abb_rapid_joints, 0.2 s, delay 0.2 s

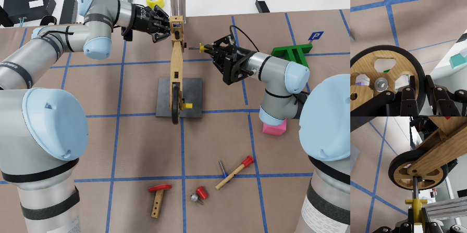R joints 85 -48 108 -210 -42 -94, 715 -104 160, 65 69 -32, 45 -1 89, 14. L joints -91 -140 -66 -47 34 -92, 808 9 162, 14 -83 -54, 97 1 24, 18. Camera 179 -17 801, 41 4 -91, -2 -100 -6
T_ROB_R: MoveAbsJ [84.7,-48.4,107.8,-210.2,-41.5,-94.0], vmax, fine, tool0;
T_ROB_R: g_MoveTo 13.6;
T_ROB_L: MoveAbsJ [-90.7,-139.6,-66.5,-47.4,34.0,-92.1], vmax, fine, tool0;
T_ROB_L: g_MoveTo 17.6;

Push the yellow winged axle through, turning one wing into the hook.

T_ROB_R: g_MoveTo 0.5;
T_ROB_L: MoveAbsJ [-90.7,-138.8,-68.0,-46.5,33.8,-92.4], vmax, fine, tool0;
T_ROB_L: g_MoveTo 0.4;
